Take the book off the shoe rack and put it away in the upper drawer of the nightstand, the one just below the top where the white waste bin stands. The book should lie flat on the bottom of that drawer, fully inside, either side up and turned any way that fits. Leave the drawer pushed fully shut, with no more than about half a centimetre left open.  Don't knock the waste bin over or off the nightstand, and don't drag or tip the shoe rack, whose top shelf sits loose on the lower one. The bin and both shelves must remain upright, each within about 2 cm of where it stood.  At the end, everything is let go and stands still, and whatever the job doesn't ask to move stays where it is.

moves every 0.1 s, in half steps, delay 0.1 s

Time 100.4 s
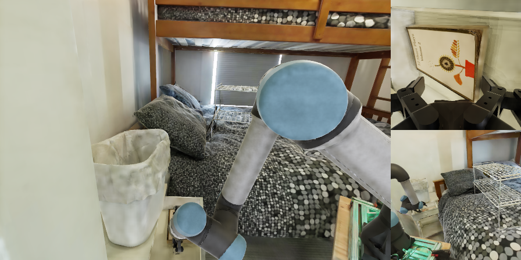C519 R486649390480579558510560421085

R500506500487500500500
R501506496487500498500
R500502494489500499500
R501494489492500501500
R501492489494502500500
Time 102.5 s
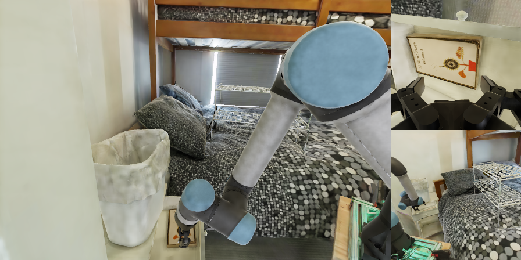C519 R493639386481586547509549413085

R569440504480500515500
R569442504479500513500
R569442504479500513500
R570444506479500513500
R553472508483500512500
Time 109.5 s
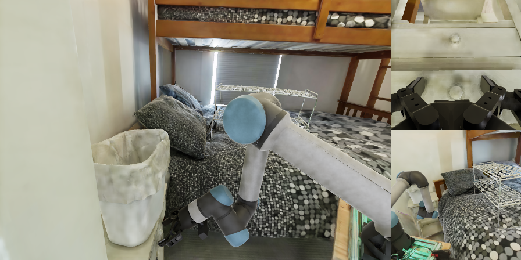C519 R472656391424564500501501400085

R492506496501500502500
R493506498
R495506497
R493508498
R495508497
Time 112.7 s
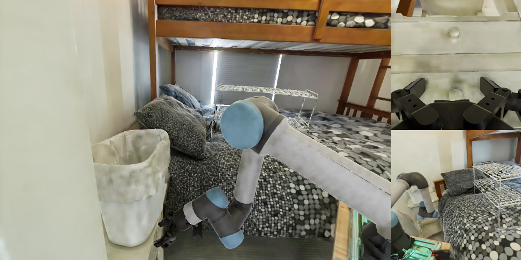C519 R468657391422563500501500400085

R500498500
hold
R503498501
R504496501
R503496501
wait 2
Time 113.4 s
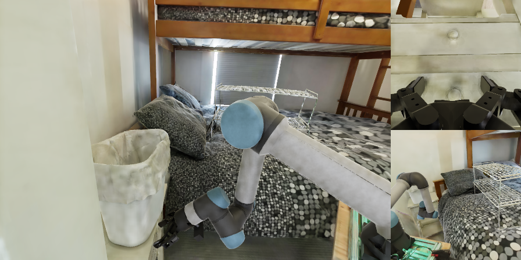C519 R468657390422563499501500400085

hold
R539470502
R577442502
R602422502
R600422502
R564450502
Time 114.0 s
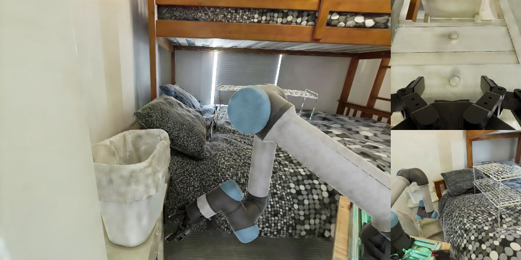C519 R481647390422563499501500400085

R527478504
hold
hold
hold
hold
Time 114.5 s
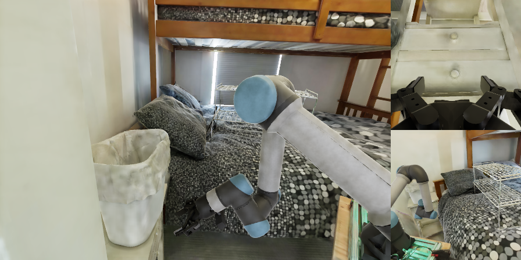C519 R487642391422563500501500400085

hold
hold
hold
hold
hold
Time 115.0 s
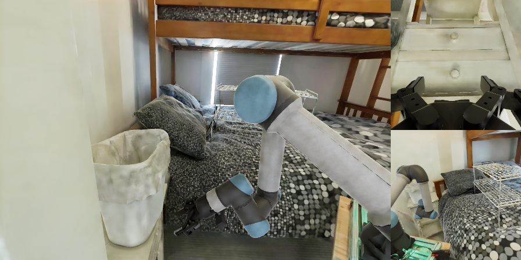C519 R487642391422563500501500400085

hold
hold
hold
hold
hold
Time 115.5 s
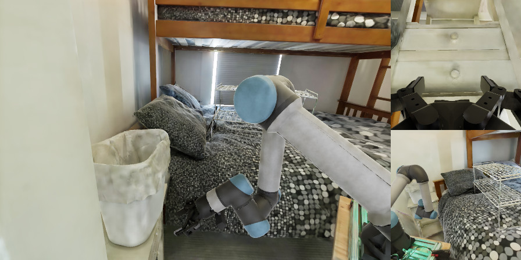C519 R487642391422563500501500400085

done
